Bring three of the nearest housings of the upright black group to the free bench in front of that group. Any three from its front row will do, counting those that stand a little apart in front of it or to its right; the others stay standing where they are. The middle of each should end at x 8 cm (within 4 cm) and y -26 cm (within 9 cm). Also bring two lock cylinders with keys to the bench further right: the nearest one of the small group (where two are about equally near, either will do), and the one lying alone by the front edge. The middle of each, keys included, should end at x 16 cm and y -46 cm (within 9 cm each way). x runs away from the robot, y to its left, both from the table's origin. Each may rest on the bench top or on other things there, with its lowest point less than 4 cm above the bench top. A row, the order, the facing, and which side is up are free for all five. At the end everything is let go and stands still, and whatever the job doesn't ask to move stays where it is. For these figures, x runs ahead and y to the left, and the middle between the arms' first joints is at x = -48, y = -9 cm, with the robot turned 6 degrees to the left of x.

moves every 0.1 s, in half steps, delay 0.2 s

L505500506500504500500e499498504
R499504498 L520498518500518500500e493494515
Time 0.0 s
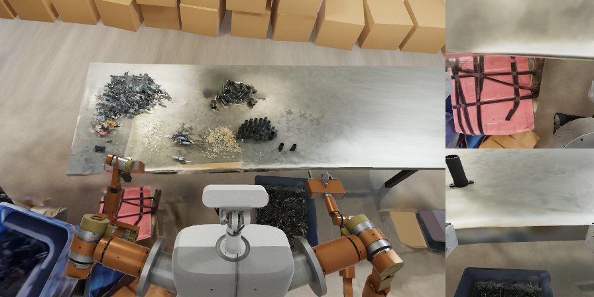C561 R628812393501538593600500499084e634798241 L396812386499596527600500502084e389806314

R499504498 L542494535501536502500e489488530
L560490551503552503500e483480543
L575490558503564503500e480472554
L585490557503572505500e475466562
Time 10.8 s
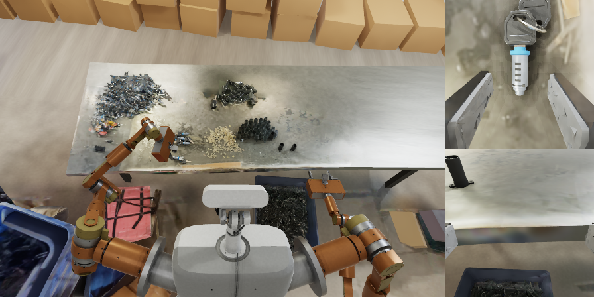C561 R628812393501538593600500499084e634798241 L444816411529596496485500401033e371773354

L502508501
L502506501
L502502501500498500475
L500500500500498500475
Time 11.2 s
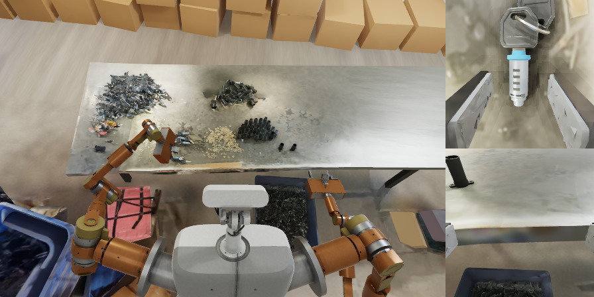C561 R628812393501538593600500499084e634798241 L445818411529596496485500401033e372774353

L500500500500500500494
hold
hold
hold
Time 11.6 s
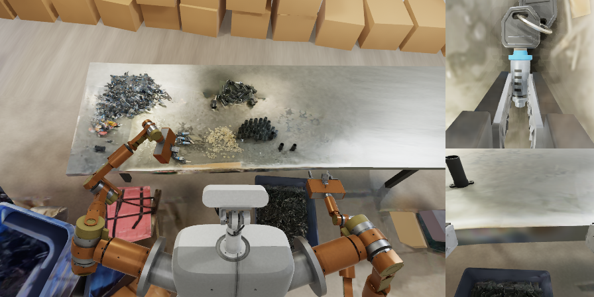C561 R628812393501538593600500499084e634798241 L445818411529596496485500401008e372774353

L500488500
L500476500
L499474498
L500474500
L500474500
L499472502
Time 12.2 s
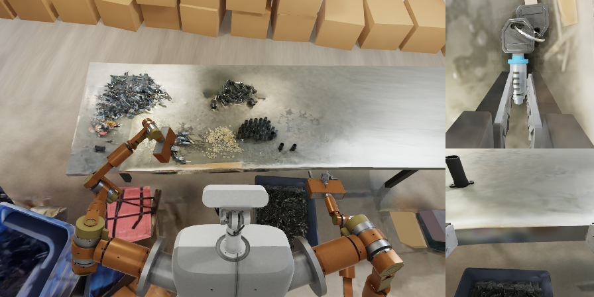C561 R628812393501538593600500499084e634798241 L445815410529596495485500401007e372773354

L499472502
L502474501
L502472501
L500472500
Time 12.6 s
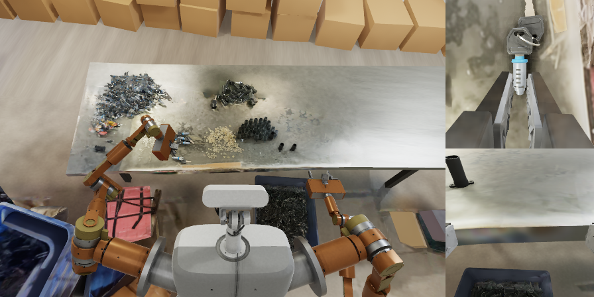C561 R628812393501538593600500499084e634798241 L445809410529596495485500401007e372771356

L499472502
L500470500
L500480500
L499480502
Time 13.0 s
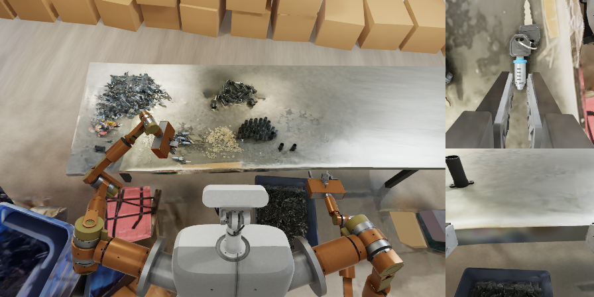C561 R628812393501538593600500499084e634798241 L445804410529596495485500401007e373769358

L500476500
L500472500
L500472500
L501480502
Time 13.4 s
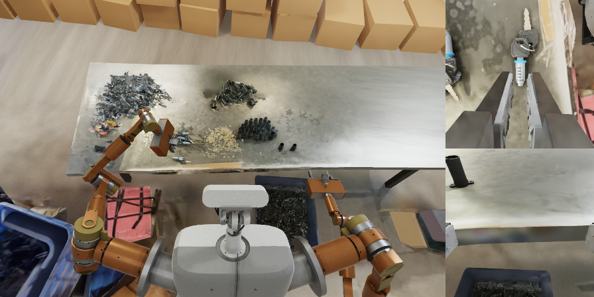C561 R628812393501538593600500499084e634798241 L445799410529596495485500401007e373767360

L499492502
hold
hold
hold
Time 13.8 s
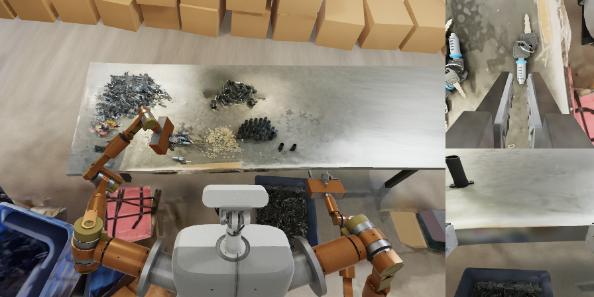C561 R628812393501538593600500499084e634798241 L445795411529596496485500401007e373765361

L500510500
L500520500
L500522500
L500522500
L498518499
L496516499
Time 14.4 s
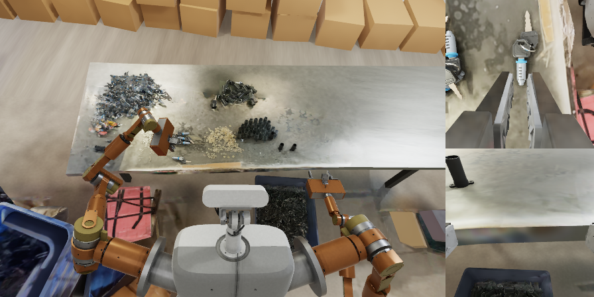C561 R628812393501538593600500499084e634798241 L445798411529596496486500401007e373766360

L498516499
L498514499
L498512501
L498512501
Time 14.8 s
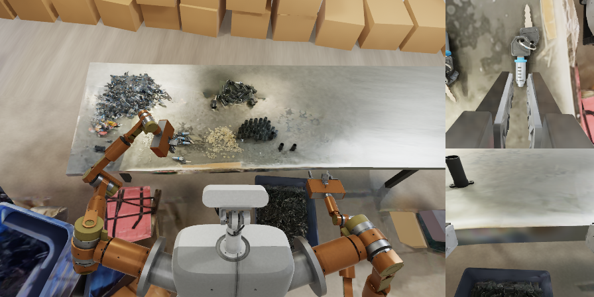C561 R628812393501538593600500499084e634798241 L445802411529596496486500401007e372768358

L498510499
L498508499
L496506501
L496506501
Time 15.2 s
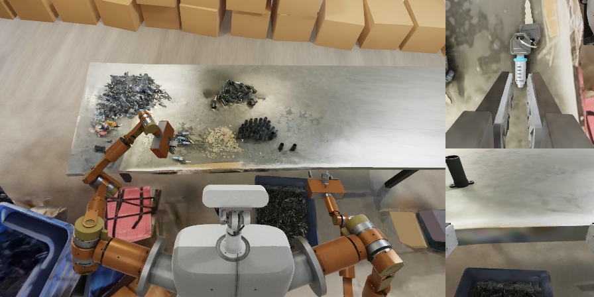C561 R628812393501538593600500499084e634798241 L445804411529596496486500401007e372769358

L496504501
L496504501
L495504503
L496504501
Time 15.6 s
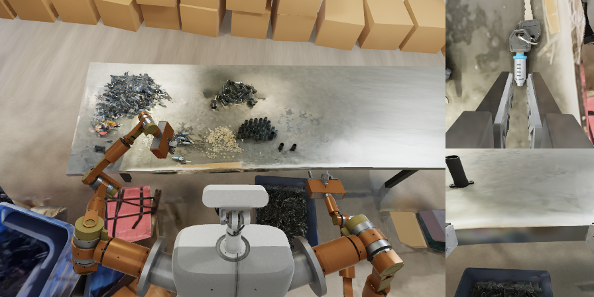C561 R628812393501538593600500499084e634798241 L444805411529596495485500401007e371769357

L498504501
L498504501
L496504501
L498504499
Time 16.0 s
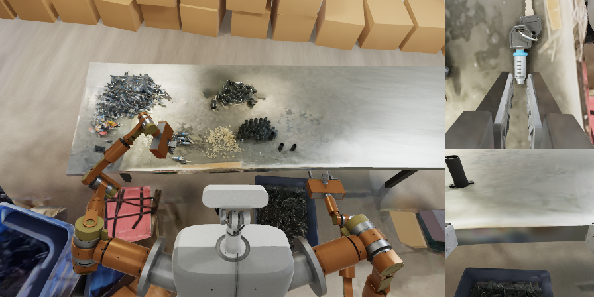C561 R628812393501538593600500499084e634798241 L443806411529596495485500401007e371769357

L498504501
L498504501
L496504501
L496504501
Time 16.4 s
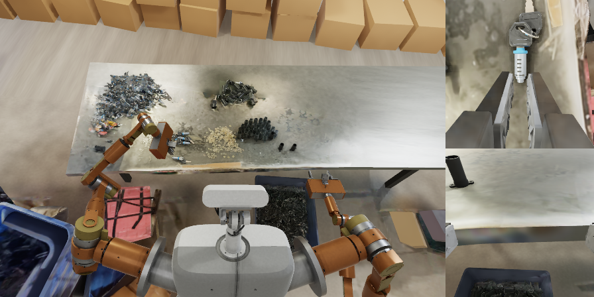C561 R628812393501538593600500499084e634798241 L443807411529596495485500401007e371770356

hold
L500502500500500500525
L500500500500500500525
L500500500500500500508
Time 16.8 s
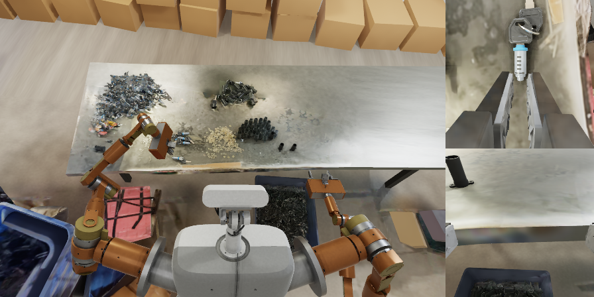C561 R628812393501538593600500499084e634798241 L442807411529596495485500401016e370770356

hold
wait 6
L502510499
L505520497
L505524497500502500500
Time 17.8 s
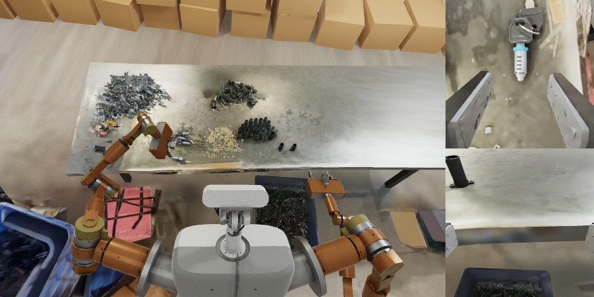C561 R628812393501538593600500499084e634798241 L442807411529596495485500401032e370770356

L504522499
L505524497
L507524498500502500500
L507524498
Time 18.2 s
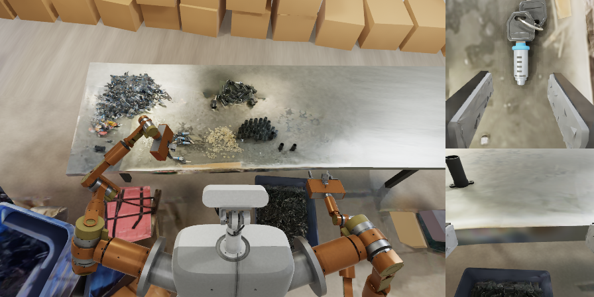C561 R628812393501538593600500499084e634798241 L443812411529596496485500401032e370771355

L506522500
L504518499
L505512497
L502508499
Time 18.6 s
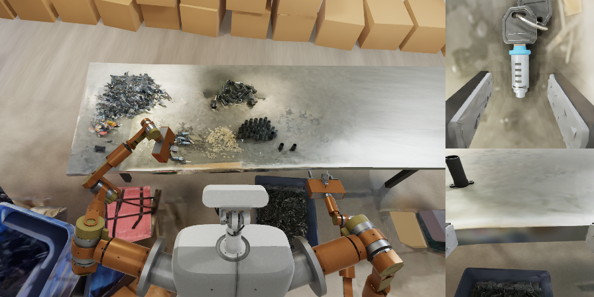C561 R628812393501538593600500499084e634798241 L444817411529596495484500401032e371773353

L500506500
L500502500500500500475
L502500501500500500475
L500500500500500500493
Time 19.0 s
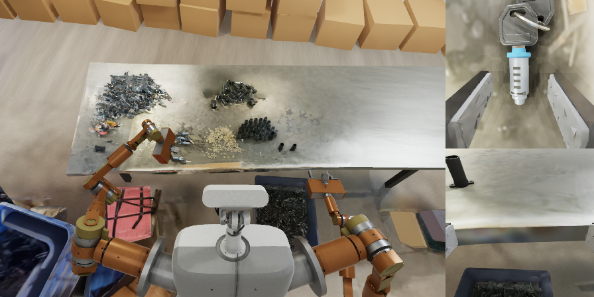C561 R628812393501538593600500499084e634798241 L444818411529596495484500401023e372774353

hold
hold
hold
hold
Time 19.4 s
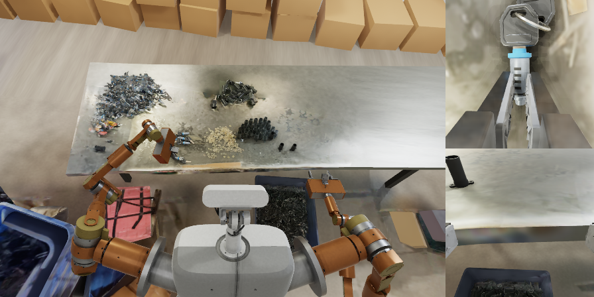C561 R628812393501538593600500499084e634798241 L445818411529596495484500401006e372774353

L500488500
L500476500
L500474500
L500474500
L500472500
L500472500
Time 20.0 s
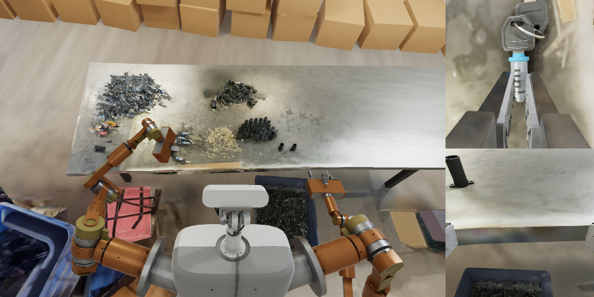C561 R628812393501538593600500499084e634798241 L445816410529596495483500401006e372773354

L500472500
L500474500
L502474501
L502472501
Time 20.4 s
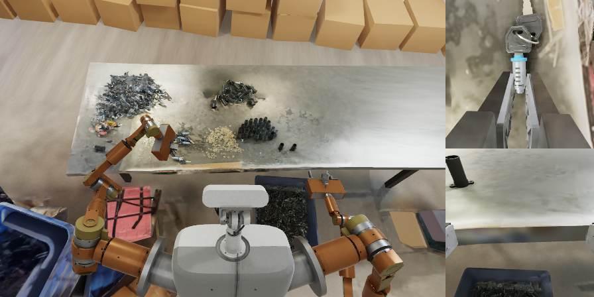C561 R628812393501538593600500499084e634798241 L445809410529596495484500401006e372771356

L500470500
L499470502
L500482500
L500482500
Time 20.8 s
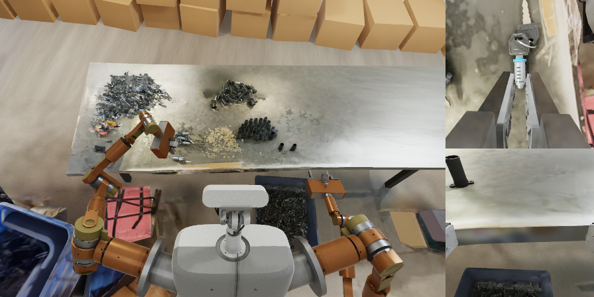C561 R628812393501538593600500499084e634798241 L445803410529596495484500401006e372768358

L500474500
L500472500
L500472500
L500482500
